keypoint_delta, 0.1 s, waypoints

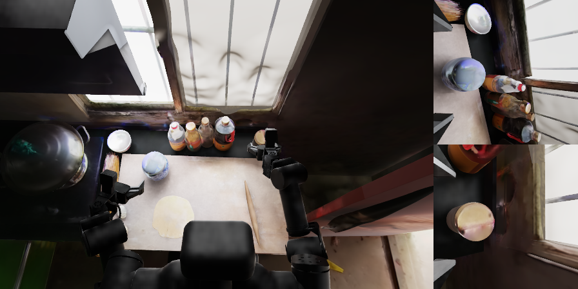R 229 1148 484, 1 70 71, 100 0 -1, 107. L -319 1026 292, 25 58 78, 96 -3 -28, 107. Camera 1286, 1 92 39, 100 -1 0

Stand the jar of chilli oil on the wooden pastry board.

R503523522501501499501499501
